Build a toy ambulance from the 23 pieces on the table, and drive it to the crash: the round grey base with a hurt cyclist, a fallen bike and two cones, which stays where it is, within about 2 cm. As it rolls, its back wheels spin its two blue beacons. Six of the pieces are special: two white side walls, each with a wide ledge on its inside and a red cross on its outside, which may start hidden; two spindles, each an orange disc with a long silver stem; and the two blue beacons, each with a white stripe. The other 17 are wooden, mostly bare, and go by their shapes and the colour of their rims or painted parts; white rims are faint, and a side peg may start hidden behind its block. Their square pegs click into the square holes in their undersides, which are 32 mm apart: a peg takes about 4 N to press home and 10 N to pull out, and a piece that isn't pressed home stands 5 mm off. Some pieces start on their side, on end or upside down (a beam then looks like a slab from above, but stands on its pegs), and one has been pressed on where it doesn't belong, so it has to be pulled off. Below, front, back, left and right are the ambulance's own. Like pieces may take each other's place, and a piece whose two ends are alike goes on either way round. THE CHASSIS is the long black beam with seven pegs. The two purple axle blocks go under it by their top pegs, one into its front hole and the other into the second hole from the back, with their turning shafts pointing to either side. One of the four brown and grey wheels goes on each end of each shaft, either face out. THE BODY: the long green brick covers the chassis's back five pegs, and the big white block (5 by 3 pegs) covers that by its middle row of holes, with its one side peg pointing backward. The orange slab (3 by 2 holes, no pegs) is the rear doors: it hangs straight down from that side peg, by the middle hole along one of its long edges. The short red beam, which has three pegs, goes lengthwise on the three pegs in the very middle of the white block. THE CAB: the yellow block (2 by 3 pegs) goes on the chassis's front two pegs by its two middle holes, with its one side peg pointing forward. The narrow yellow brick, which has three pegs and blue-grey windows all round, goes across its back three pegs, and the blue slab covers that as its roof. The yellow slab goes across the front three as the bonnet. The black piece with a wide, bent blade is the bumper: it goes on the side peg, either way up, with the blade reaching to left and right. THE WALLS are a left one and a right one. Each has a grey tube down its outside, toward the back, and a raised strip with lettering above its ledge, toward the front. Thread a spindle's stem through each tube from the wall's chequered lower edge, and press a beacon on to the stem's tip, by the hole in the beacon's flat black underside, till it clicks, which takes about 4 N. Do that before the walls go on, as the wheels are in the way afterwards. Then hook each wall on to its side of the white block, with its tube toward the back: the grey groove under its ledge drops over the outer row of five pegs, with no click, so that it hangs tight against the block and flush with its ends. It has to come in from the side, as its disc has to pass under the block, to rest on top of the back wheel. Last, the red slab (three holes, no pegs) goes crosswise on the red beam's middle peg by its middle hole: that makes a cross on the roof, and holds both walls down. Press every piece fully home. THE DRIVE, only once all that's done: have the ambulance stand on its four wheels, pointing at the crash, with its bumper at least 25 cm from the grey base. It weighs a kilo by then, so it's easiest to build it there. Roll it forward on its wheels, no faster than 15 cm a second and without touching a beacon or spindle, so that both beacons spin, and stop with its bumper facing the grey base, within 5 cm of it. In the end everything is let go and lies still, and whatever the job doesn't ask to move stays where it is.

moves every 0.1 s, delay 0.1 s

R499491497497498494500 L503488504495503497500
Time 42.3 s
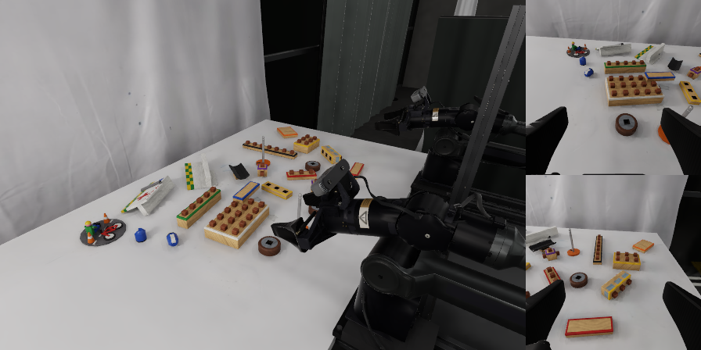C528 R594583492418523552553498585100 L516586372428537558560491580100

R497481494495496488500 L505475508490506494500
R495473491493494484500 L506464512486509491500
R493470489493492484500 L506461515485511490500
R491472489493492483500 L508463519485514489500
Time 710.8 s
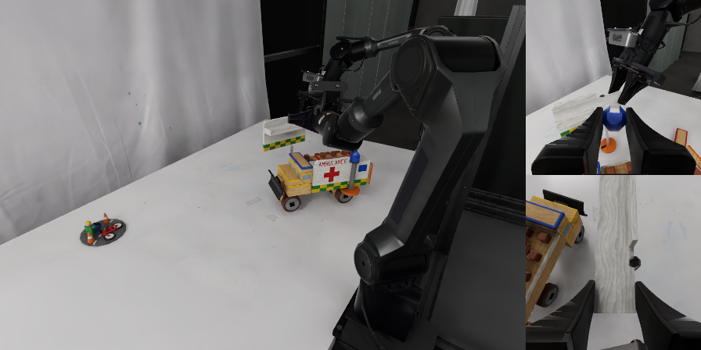C528 R534583484451579464443502582038 L536562448493514599600505507023

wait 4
R500503500
R499506501
R499508501
R500511501
R501512501
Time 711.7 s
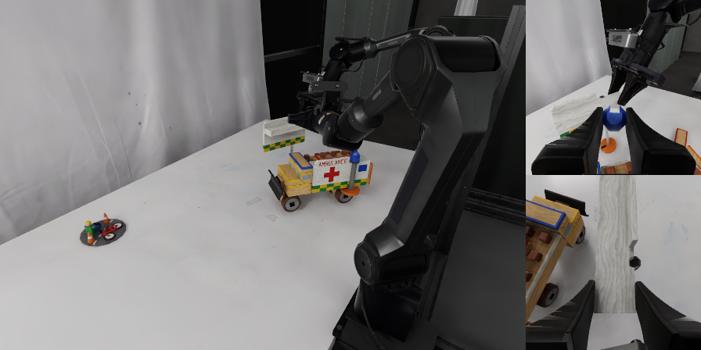C528 R534584483451579463442502581038 L536562448493514599600505507023

R501514501
R501511501
R501512501
R502515501
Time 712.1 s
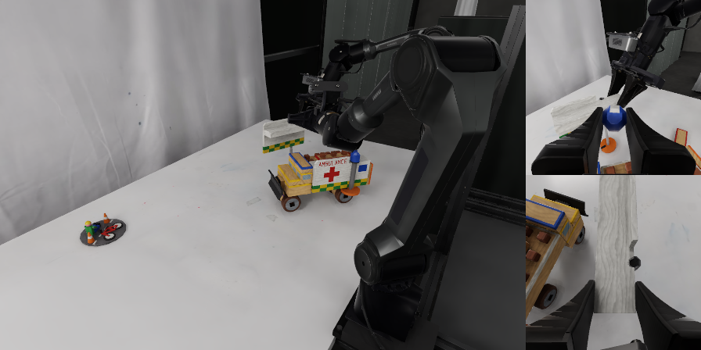C528 R533584483450578463442502581038 L536562448493514599600505507023

R503518502
R503518502500501497490
R500500500500500500490
R500500500
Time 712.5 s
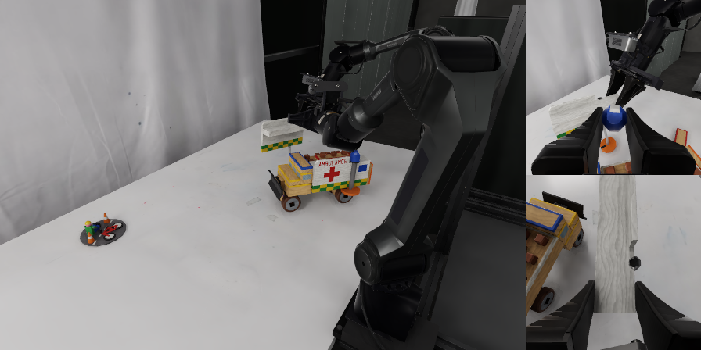C528 R532584483448577463442500581038 L536562448493514599600505507023

hold
R500502501
hold
hold
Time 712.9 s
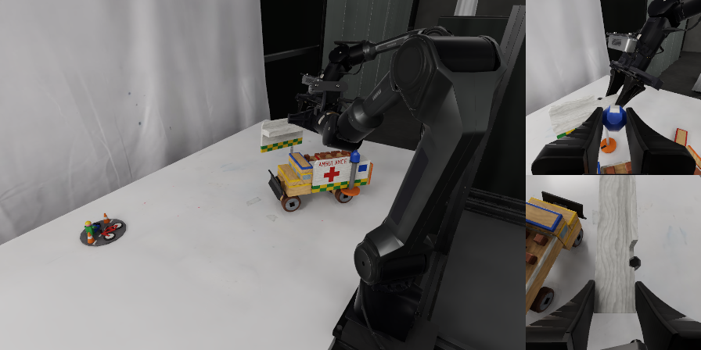C528 R532585483448577462442501581038 L536562448493514599600505507023

R501497500
R501493500
R501494500
R501496499
R502498499
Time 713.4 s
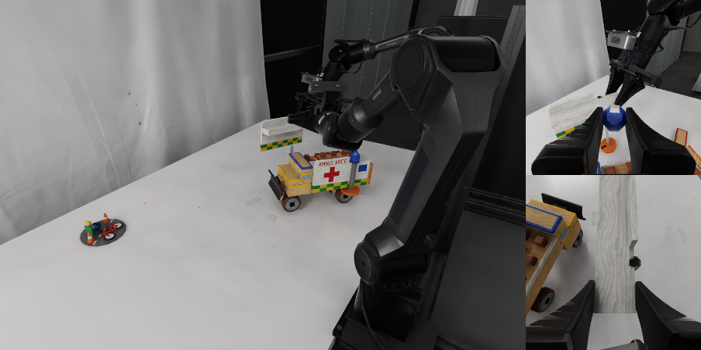C528 R532584483449577463442501582038 L536562448493514599600505507023

R502498499
R502498499
R501498499
R501498499
R501498499
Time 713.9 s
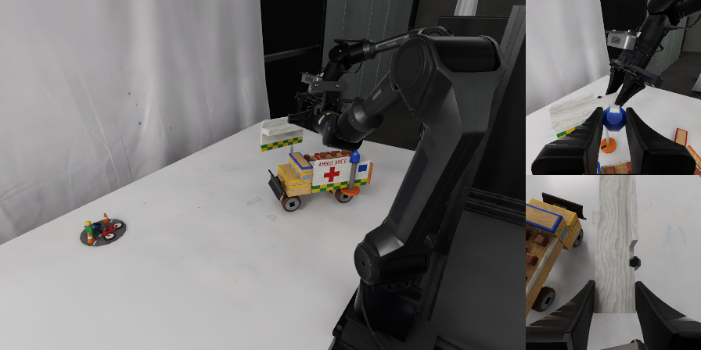C528 R532584484449578463442501582038 L536562448493514599600505507023

R500498499
hold
hold
hold
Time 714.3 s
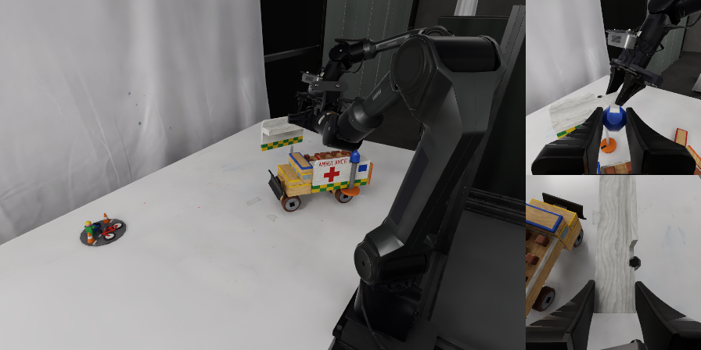C528 R532583484449577463442501582038 L536562448493514599600505507023

R503499499500500498490
R506499500499500497490
R505499500
R503499500
hold
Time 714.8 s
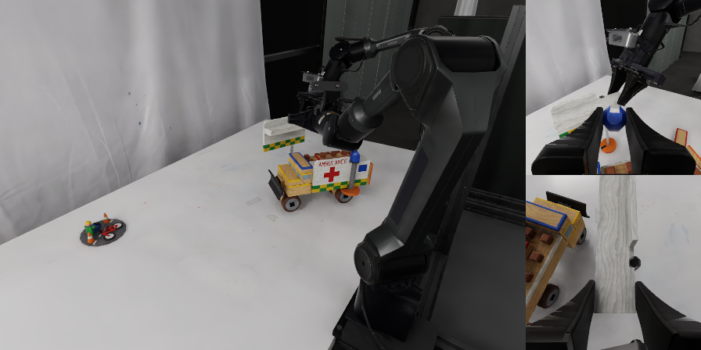C528 R534583483451578462442503581038 L536562448493514599600505507023

hold
R500500502
R500500502
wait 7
R501501501501501499490
R501501502
R501501502
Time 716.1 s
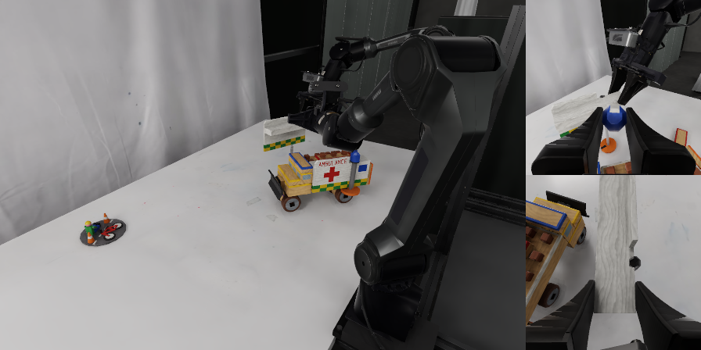C528 R534583484451579463442503582038 L536562448493514599600505507023

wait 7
R499503500
R499506500
R500508500
R500511499
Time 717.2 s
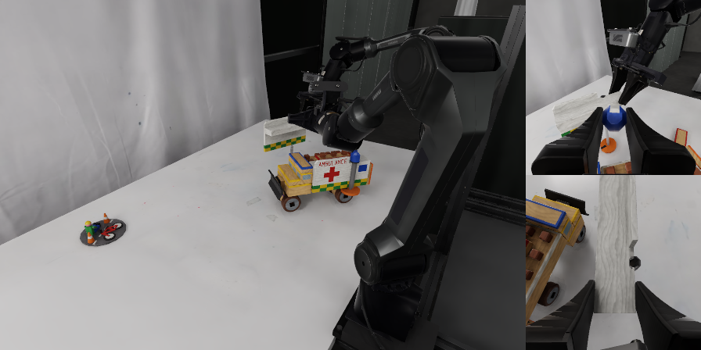C528 R534583484451579463443503582038 L536562448493514599600505507023

R499514498
R499514497
R499515497
R498516496
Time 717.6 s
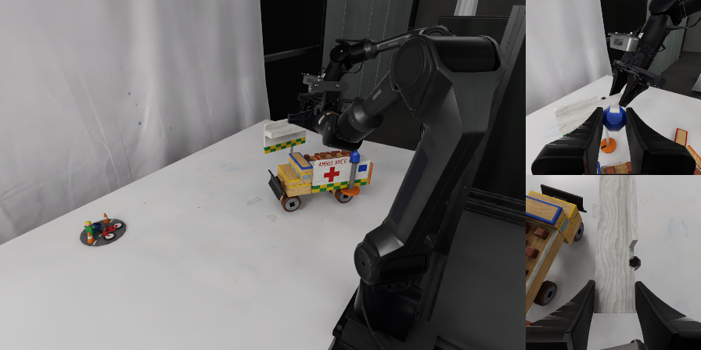C528 R534585484451579464443502582038 L536562448493514599600505507023

R498516496
R499517496
R499517496
R499517496
